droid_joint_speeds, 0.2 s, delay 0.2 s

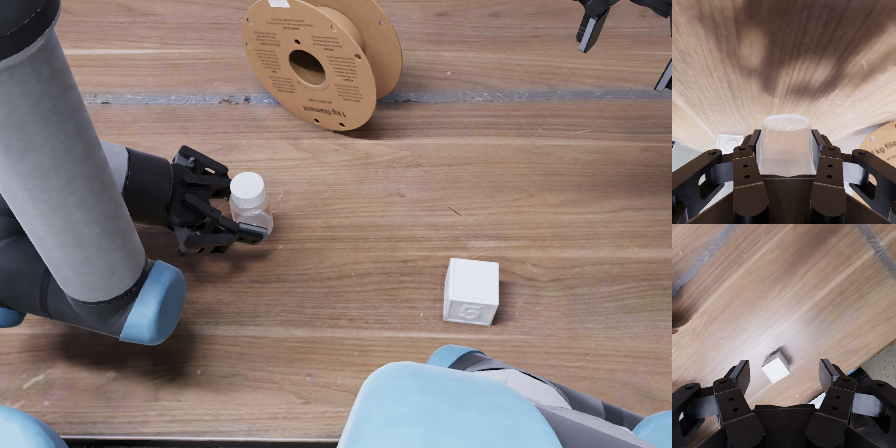R joints -203 -117 115 -89 -89 17, 331 -240 310, 2 2 -100, -64 -77 -2, 62. L joints -196 -62 153 -213 -138 -130, 340 105 59, 14 -81 -57, 98 18 0, 42. Camera -122 -1 722, 56 1 -83, 1 -100 0

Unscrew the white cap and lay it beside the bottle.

[0.38, 0.23, -0.01, -0.20, -0.01, 0.54, 0.27, -0.01, -0.01, 0.00, -0.01, 0.01, 0.00, 0.98]
